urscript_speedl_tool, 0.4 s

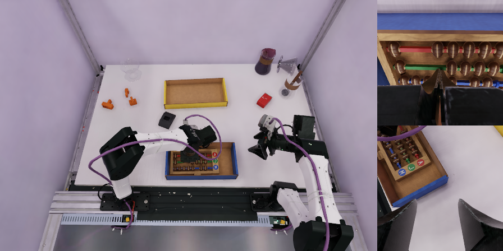R 235 795 368, -77 47 42, 48 1 88, 57. L -19 935 352, -5 96 28, 100 5 1, 0. Camera 966, -2 87 49, 100 2 0

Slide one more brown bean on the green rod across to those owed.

speedl(in_tool([0.000, 0.000, 0.000, 0.00, 0.00, 0.00]), a=5) # right
rq_move(82) # right
speedl(in_tool([0.023, -0.011, -0.065, 0.01, 0.00, -0.02]), a=5) # left
rq_move(255) # left
